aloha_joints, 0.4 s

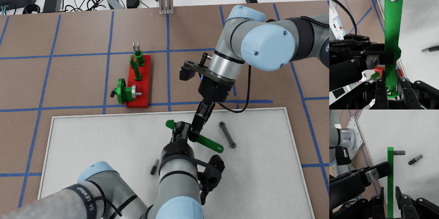R joints 98 -74 97 -76 -64 -61, 374 -68 180, -61 35 -71, 61 -35 -71, 25. L joints -137 -102 -131 3 122 76, 385 -23 183, 75 -4 -67, -61 35 -71, 20. Camera 176 -4 792, 41 2 -91, -2 -100 -4
[-2.390, -1.782, -2.278, 0.052, 2.133, 1.333, 0.23, 1.708, -1.288, 1.699, -1.331, -1.123, -1.064, 0.29]

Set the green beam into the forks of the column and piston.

[-2.390, -1.782, -2.278, 0.052, 2.133, 1.333, 0.01, 1.688, -1.297, 1.585, -1.199, -1.136, -1.082, 0.29]
